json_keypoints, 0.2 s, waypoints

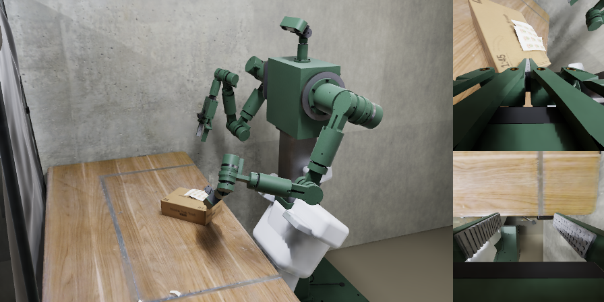R 317 -439 156, 31 0 -95, -2 -100 -1, 85. L 448 133 89, -11 -82 -56, -86 -20 47, 0. Camera 937 1681 897, -32 -88 -34, -94 34 0
{"right": {"points": [279.9, -439.5, 270.4, 317.8, -386.8, 156.6, 315.3, -491.9, 155.6]}, "left": {"points": [460.6, 231.5, 155.6, 439.0, 130.7, 93.3, 456.2, 134.8, 83.9]}}

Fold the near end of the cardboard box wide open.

{"left": {"points": [451.0, 245.5, 151.0, 428.3, 145.3, 88.3, 445.5, 149.2, 78.9]}}
